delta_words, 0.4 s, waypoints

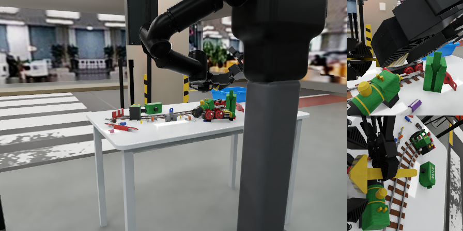R 223 167 1371, -77 61 20, 46 30 83, 76. L 178 180 1390, 22 34 92, 0 94 -34, 4. Camera 344, 0 23 97, 100 0 0

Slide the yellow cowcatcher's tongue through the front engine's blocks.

R right 0 tipaway 0 close 58 L right 1 tipaway 0 close 4
